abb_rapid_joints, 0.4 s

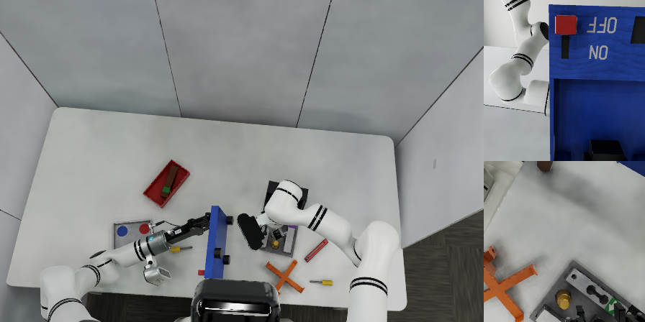R joints 63 98 -128 -77 -116 -88 121, 331 -93 101, 2 4 -100, 86 50 4, 40. L joints -21 -97 158 42 156 -80 -116, 320 63 220, 41 -90 15, 0 -17 -99, 33. Camera 53 -22 1323, 37 2 -93, 6 -100 0
T_ROB_R: MoveAbsJ [62.7,98.0,-128.0,-77.0,-116.2,-88.3,120.7], vmax, fine, tool0;
T_ROB_R: g_MoveTo 39.8;
T_ROB_L: MoveAbsJ [-20.8,-96.9,158.3,42.2,155.7,-80.4,-116.2], vmax, fine, tool0;
T_ROB_L: g_MoveTo 33.2;

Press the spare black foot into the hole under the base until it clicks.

T_ROB_R: MoveAbsJ [66.2,99.6,-129.7,-72.0,-120.3,-90.2,117.5], vmax, fine, tool0;
T_ROB_L: g_MoveTo 19.7;
